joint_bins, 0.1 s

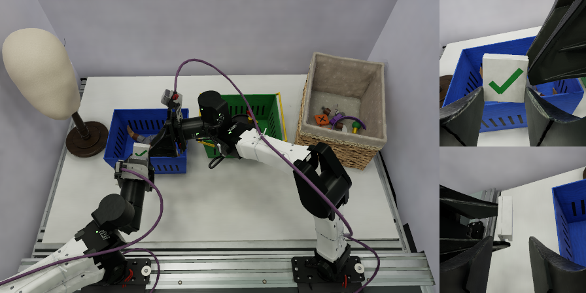R joints 46 113 87 18 -50 17, 276 180 249, -11 99 -9, 91 7 -40, 39. L joints -50 30 15 21 -47 16, 248 216 234, 100 -4 9, -3 -98 -20, 42. Camera -162 3 941, 53 0 -85, -1 -100 0

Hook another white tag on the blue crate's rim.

128 127 128 128 128 128 105 128 128 128 128 128 128 0
